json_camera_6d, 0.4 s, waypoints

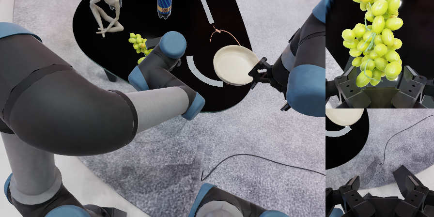R 276 -31 641, -1 41 91, 74 62 -27, 85. L -14 -147 974, -16 12 98, 94 -30 18, 85. Camera 882, 2 -43 -90
{"right": {"position": [0.276, -0.031, 0.641], "rotation": [0.677, -0.666, 0.313, 0.736, 0.620, -0.272], "gripper": 0.085}, "left": {"position": [-0.014, -0.147, 0.974], "rotation": [-0.318, -0.946, 0.061, 0.935, -0.303, 0.184], "gripper": 0.085}}

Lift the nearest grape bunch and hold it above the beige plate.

{"right": {"position": [0.276, -0.031, 0.641], "rotation": [0.677, -0.666, 0.313, 0.736, 0.620, -0.272], "gripper": 0.085}, "left": {"position": [-0.017, -0.145, 0.979], "rotation": [-0.321, -0.945, 0.063, 0.935, -0.306, 0.177], "gripper": 0.045}}
